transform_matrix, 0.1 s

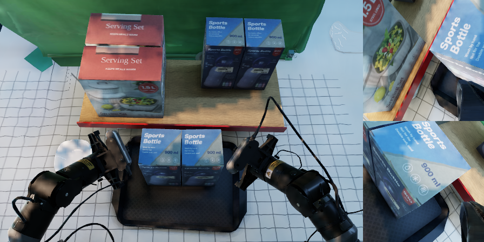R 250 -137 269, 60 42 -69, 77 -56 33, 0. L 250 157 269, 60 -41 -68, -79 -44 -43, 0. Camera -2 6 964, 44 1 -90, 1 -100 0
right matrix: 0.245 0.765 0.595 0.250 0.718 -0.556 0.418 -0.137 0.651 0.325 -0.686 0.269; gripper: 0.000
left matrix: 0.125 -0.790 0.601 0.250 -0.796 -0.441 -0.414 0.157 0.592 -0.426 -0.684 0.269; gripper: 0.000

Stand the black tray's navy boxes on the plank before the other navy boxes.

right matrix: 0.244 0.764 0.597 0.259 0.718 -0.556 0.418 -0.135 0.652 0.327 -0.685 0.240
left matrix: 0.124 -0.791 0.599 0.258 -0.796 -0.440 -0.417 0.155 0.593 -0.425 -0.684 0.240
